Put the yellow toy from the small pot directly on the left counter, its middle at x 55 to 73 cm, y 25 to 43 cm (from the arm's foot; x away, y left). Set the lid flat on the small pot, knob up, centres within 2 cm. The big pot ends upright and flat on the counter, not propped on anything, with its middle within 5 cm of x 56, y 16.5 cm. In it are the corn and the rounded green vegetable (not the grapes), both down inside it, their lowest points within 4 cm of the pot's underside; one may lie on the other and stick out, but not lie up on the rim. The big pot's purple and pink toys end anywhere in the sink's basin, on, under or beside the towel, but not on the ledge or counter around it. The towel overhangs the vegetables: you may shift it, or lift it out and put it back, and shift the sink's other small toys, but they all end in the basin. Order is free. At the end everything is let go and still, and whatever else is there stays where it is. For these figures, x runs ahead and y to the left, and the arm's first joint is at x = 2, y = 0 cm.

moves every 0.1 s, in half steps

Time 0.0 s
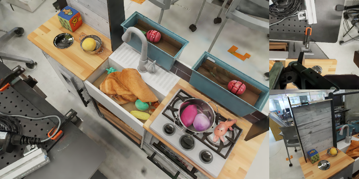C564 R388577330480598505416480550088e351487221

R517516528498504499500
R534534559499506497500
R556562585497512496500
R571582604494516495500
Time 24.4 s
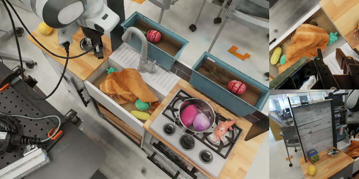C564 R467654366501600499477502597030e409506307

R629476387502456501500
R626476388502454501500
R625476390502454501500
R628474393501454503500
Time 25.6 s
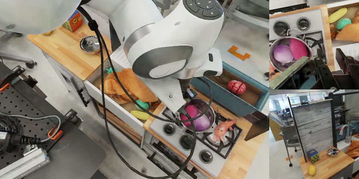C564 R530645319502600500433501575030e435516284

R612530499501492503500
R584526506501494503500
R564522507502494501500
R542518510502494501500
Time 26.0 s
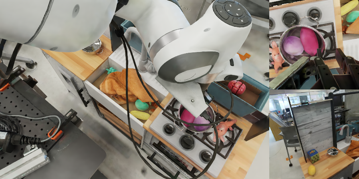C564 R541647318501600500433501574030e440525283

R527516509502494501500
R518512509501494503500
R513510509501494503500
R513510509501494503500
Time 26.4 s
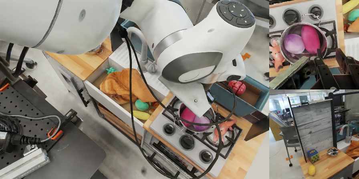C564 R542648318501600500433501574030e441527284

R513510506
R513510506
R509508504
R505504503
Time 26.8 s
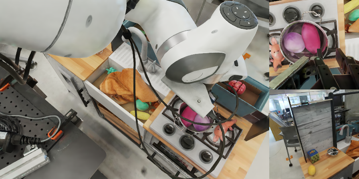C564 R543649318500600500431501572030e442530284

hold
R499496502
R496496503
R496496503
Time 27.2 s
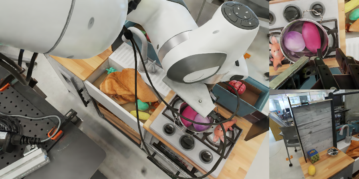C564 R544649319501600500431501572030e442530284

R495498502
R496498500
R496498500
R496498498
R496498498
R496498498
R510518507
R522538515
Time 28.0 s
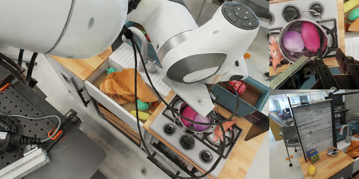C564 R544649319500600500431500572030e442530284

R523566520
R523584522
R519576520
R516570517
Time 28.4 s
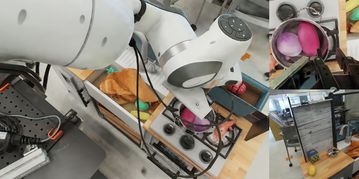C564 R544659320498600500431499572030e445539285

R515560514
R515550514501502494500
R514544512501502494500
R514540512501502494500
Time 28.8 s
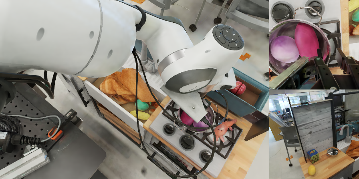C564 R543665321498600500431498572030e446543285

R515534510501502494500
R515530510501502494500
R510526507501502494500
R505524507501500494500
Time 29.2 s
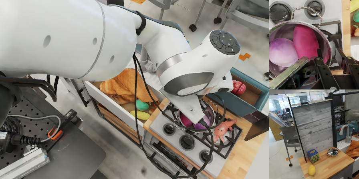C564 R543669321498600500431498572030e446546285

R502522505501500494500
R502518505501500494500
R500514504501500494500
R501512503
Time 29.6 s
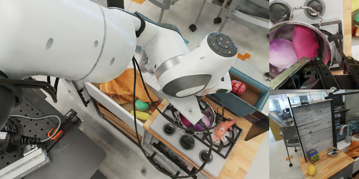C564 R543670321498600501431498572030e446546285

R501510503
R501508503
R503508504500500496470
R500506504499500497470
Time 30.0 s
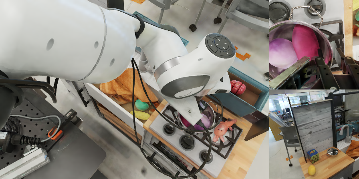C564 R543671321500600501431499572028e446546285

R499504502499500497473
R499502502498502499481
R501500498498502499491
R499500497498502499492
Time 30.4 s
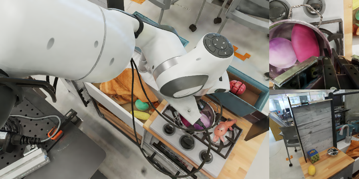C564 R543671322500600501431500572008e446546286

R499500497498502499493
R499500497498502499493
hold
hold
hold
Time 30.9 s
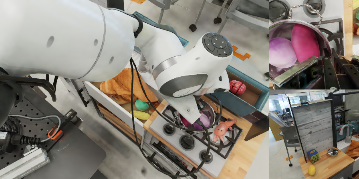C564 R543671322501600501431500572008e446546286

hold
R499500497
R497500496
R497500496
R497500496
hold
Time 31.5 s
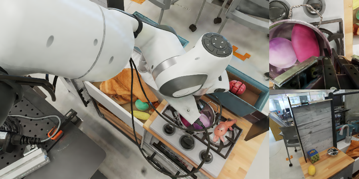C564 R543671321501600501431500573008e446546286

hold
hold
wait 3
R493478501
R485454499
